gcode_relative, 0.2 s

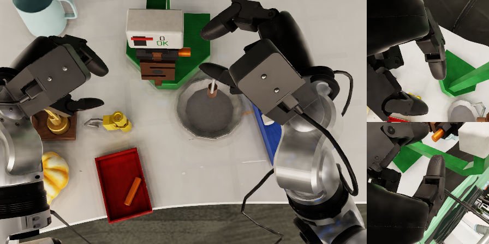R 324 -23 292, 33 82 -47, 93 -21 30, 27, tips 3 65 131, 1 101 126, -44 44 62. L 352 126 188, -15 -64 -76, -98 21 2, 37, tips 15 -58 131, 14 -101 134, -33 -36 59. Camera 65 55 777, 34 -6 -94, -18 -98 0

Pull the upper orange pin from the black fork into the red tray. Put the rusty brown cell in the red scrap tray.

T1 G91 G1 X0.0 Y0.0 Z0.0 A-0.1 B-0.1 C0.0 S33.5
T2 G91 G1 X0.0 Y-4.2 Z16.9 A-8.1 B1.6 C-0.2 S42.8
